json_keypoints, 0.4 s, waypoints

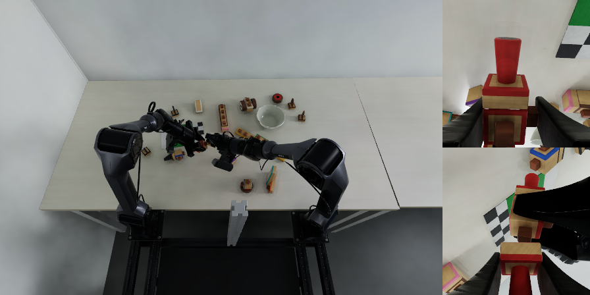R 309 62 116, 49 62 -61, -4 72 70, 30. L 312 112 81, 4 -59 -80, 99 14 -5, 42. Camera -170 16 934, 48 1 -88, 2 -100 0
{"right": {"points": [249.9, -12.4, 189.0, 309.6, 44.4, 98.1, 307.5, 80.5, 133.3]}, "left": {"points": [307.1, 183.0, 176.9, 342.8, 115.9, 79.1, 281.5, 107.4, 82.1]}}

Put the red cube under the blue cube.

{"right": {"points": [249.1, -8.6, 189.4, 308.4, 60.8, 110.8, 307.5, 74.8, 125.0]}, "left": {"points": [307.0, 182.0, 175.1, 321.4, 112.0, 78.2, 301.6, 109.1, 79.4]}}
